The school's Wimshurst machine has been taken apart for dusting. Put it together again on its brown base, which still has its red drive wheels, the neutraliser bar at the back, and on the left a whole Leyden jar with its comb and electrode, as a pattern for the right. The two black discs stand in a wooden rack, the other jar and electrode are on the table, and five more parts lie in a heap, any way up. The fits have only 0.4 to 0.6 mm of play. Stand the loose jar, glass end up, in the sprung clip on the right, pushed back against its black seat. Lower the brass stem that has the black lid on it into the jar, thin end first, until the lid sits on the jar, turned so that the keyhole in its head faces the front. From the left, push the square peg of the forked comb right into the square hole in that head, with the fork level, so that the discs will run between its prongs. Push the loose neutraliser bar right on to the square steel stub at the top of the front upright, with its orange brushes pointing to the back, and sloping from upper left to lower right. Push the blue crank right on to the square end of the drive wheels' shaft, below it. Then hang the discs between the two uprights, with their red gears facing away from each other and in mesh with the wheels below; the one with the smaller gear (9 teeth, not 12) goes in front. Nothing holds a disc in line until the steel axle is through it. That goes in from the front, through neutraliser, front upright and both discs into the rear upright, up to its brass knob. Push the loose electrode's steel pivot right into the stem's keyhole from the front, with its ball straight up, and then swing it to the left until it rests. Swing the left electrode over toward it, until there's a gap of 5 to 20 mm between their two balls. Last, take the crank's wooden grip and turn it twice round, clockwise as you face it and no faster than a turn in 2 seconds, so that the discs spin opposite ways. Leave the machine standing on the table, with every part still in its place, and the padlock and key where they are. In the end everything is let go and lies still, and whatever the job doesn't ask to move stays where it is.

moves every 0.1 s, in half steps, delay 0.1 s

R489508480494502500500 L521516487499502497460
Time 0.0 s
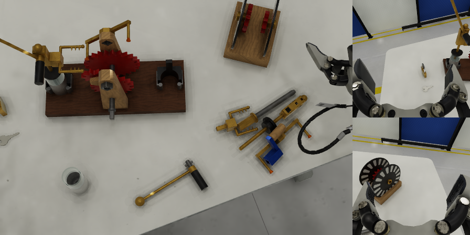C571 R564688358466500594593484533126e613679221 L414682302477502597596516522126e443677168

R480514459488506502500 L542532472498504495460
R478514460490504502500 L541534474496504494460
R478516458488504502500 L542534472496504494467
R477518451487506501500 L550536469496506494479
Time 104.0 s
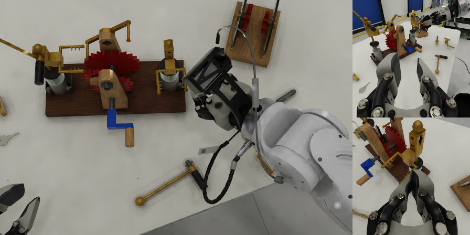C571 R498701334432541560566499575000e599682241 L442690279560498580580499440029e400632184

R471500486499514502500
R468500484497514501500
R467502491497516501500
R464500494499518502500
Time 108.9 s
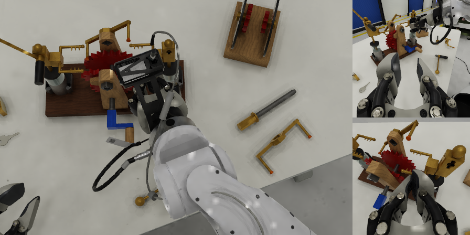C571 R480701339464541583592499540000e568683240 L442689279560498580580498440029e418658165

R504496480
R509492458
R522496446498490490500
R537498448497482481500
R542500468499478476500
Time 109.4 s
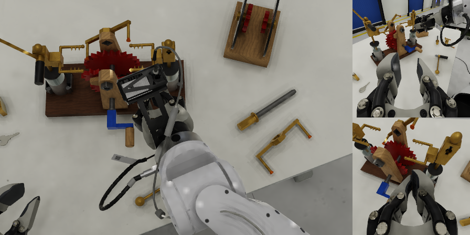C571 R482700332463543582590497542000e572684237 L442689279560498580580498440029e418658165

R539506479501476472500
R540508488501476472500
R539506490501476472500
R539506490499476471500
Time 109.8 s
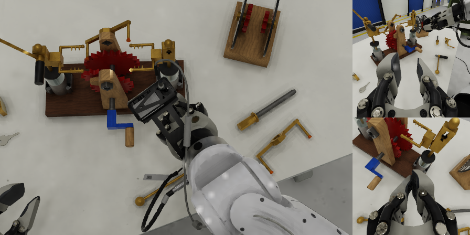C571 R492702325458553574578479559000e585684240 L442689279560498580580498440029e418658165

R539506490499476471500
R538504492500476474500
R538506492500476474500
R541506491501476472500
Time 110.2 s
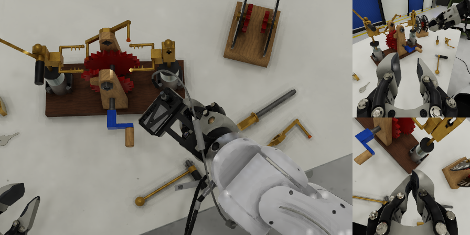C571 R500705322457562565560466572000e595682245 L442689279560498580580498440029e418658165

R542506492501476472500
R541506491501476472500
R538506492499476471500
R539506490499476471500
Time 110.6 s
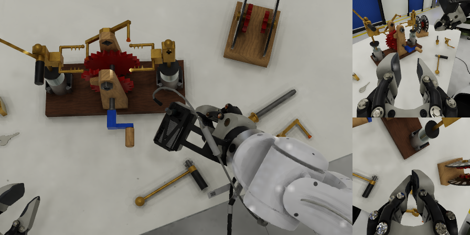C571 R508707319459570558541457580000e602679249 L442689279560498580580498440029e418658165

R540506493501476472500
R539508490501476472500
R539506490501476472500
R539506490499476471500
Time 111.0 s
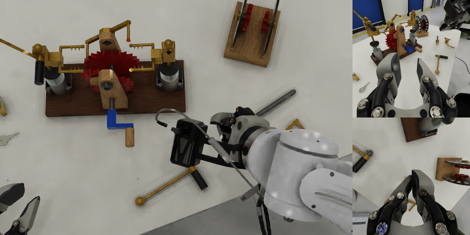C571 R518710316466580550513452587000e608674254 L442689279560498580580498440029e418658165

R540506493499476471500
R538506492501476472500
R539508490501476472500
R540508488498476473500e528462531
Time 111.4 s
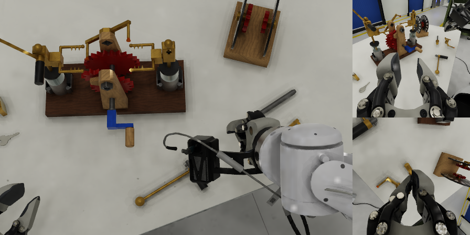C571 R527712313475586543488453587000e612670258 L442689279560498580580498440029e418658165

R541506491499476471500e528458536
R543504496502474470500
R538506492501474472500
R539508490501476472500e520460530
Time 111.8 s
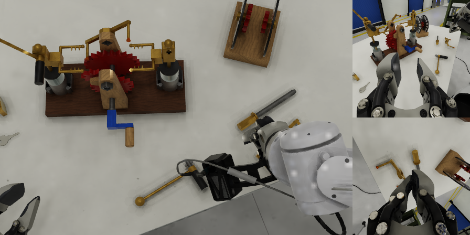C571 R536714311485591539463459583000e617663263 L442689279560498580580498440029e418658165

R539508490501476472500e521444543
R541508495501476472500
R536508498500478474500
R525506497501486483500e507458529
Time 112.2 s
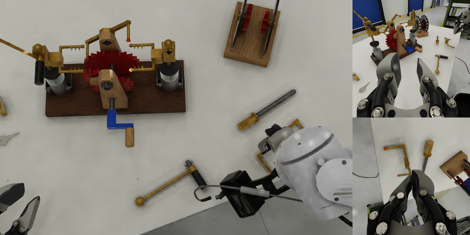C571 R544716309497593536442469575000e620655269 L442689279560498580580498440029e418658165

R517508507502492490500
R510514508500496494500
R506516507
R502514505e499474519
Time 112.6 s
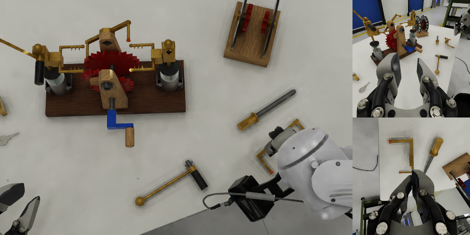C571 R547718310501593536436473572000e621651272 L442689279560498580580498440029e418658165

R503514503499498497500e499468523
R511510511502496494500
R507510509
R505508504
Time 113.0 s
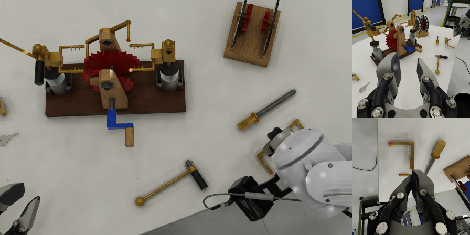C571 R548721310502593536435473571000e620647275 L442689279560498580580498440029e418658165

R504504502e498486510
Re498486510
R503498503
R503498503
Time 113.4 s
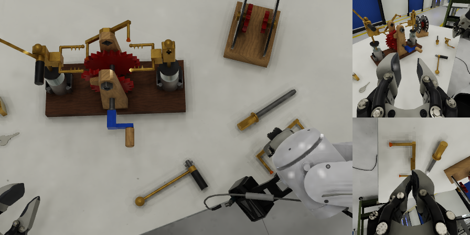C571 R548722310502593536434474571000e620646276 L442689279560498580580498440029e418658165

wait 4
R502518510498500499525
R502534516497500501525
R502528512499500502519
R500524506498500499505e494490510
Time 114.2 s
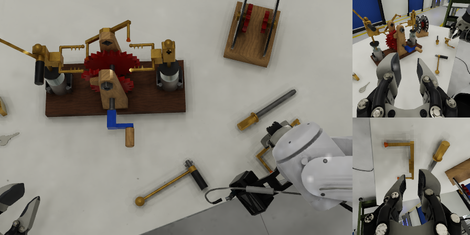C571 R549725313502593536435474571022e620646276 L442689279560498580580498440029e418658165

R500524506e489488515
R498520510
R499516508
R498514506
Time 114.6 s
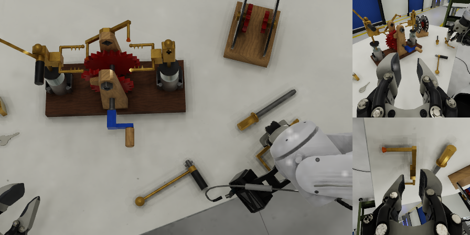C571 R549729315502594535435475571025e618645278 L442689279560498580580498440029e418658165

R497514503
R497516501
R497516501e494492508
R497512501e494490508
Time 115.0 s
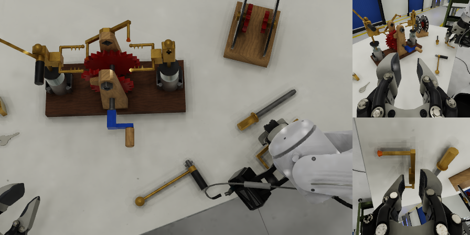C571 R549732316502593535435475571025e618646278 L442689279560498580580498440029e418658165

R497502503
R496500500
R496500498
R496500500
R496500500
hold
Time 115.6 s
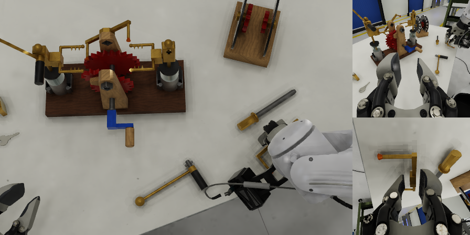C571 R549734316502594535435475571025e617644279 L442689279560498580580498440029e418658165

hold
R500500500499500502475
R500500500499500502475
R502500501500500500487
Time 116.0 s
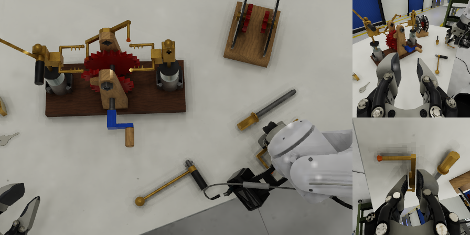C571 R548734316501594535435475571014e617644279 L442689279560498580580498440029e418658165

R500500500500500500491
R500500500500500500491
R500500500500500500491
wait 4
R500476500 L500500500500500500490
R500452500 L500500500500500500490
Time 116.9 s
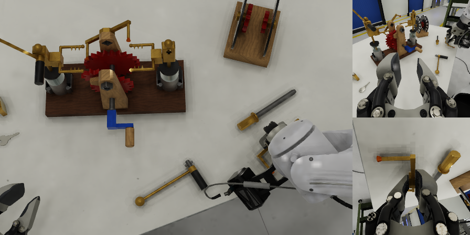C571 R549733316502594535435475571010e617644279 L442689279560498580580498440028e418658165

R496448500491512501491 L500500500500500500494
R495458496482526501491 Le485486505
R490472498481530503491 Le482484506
R490484498480530500491e474476526
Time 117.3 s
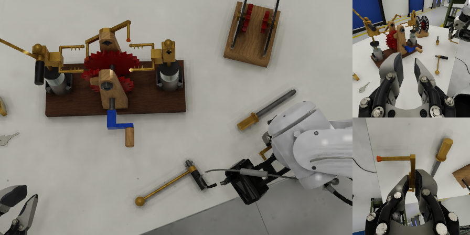C571 R549725313506597525444482581010e616641281 L443690279560498580580498440020e417657165

R493490497478530500491e471470527
R495486502481528499491
R496488500480530500491
R493490497480530502491
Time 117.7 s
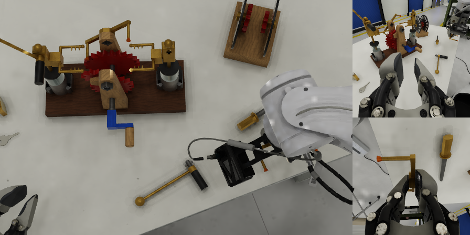C571 R547723310509599507464497593010e611637285 L442690279560498580580498440020e416656165

R493490497478530500491e479472519 Le487486505
R493492495478532500491e476464522 Le484484506
R496490500481530499491
R496490498480530500491
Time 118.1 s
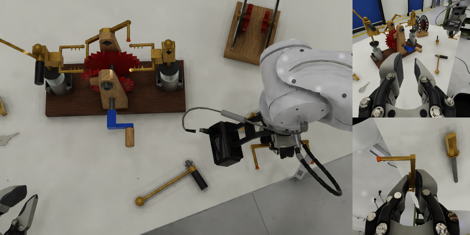C571 R545721307508599490483511598010e608634288 L442690279560498580580498440020e415654166

R493492495478530500491
R493492495478530500491e482478512
R492494492478530500491e484474513
R500490500479530498491
